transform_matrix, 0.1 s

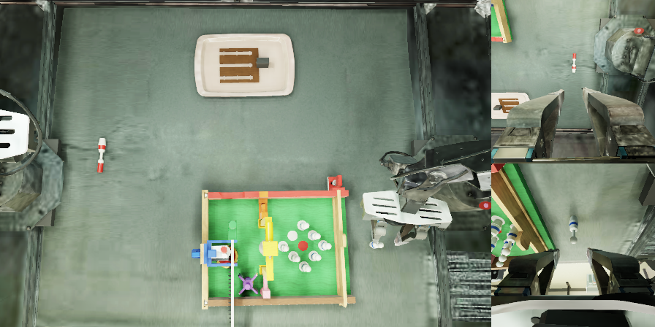R -121 -290 82, -50 6 -87, -11 -99 -1, 36. L 0 295 338, 1 -1 -100, 0 100 -1, 20. Camera -116 -4 858, 18 -2 -98, 0 -100 2
right matrix: 0.861 -0.106 -0.497 -0.121 -0.089 -0.994 0.059 -0.290 -0.500 -0.007 -0.866 0.082; gripper: 0.036
left matrix: -1.000 -0.001 0.006 0.000 -0.001 1.000 -0.007 0.295 -0.006 -0.007 -1.000 0.338; gripper: 0.020

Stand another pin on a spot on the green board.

right matrix: 0.859 -0.128 -0.496 -0.123 -0.105 -0.992 0.074 -0.290 -0.501 -0.012 -0.865 0.078; gripper: 0.037
left matrix: -1.000 -0.001 0.006 0.000 -0.002 1.000 -0.008 0.295 -0.006 -0.008 -1.000 0.338
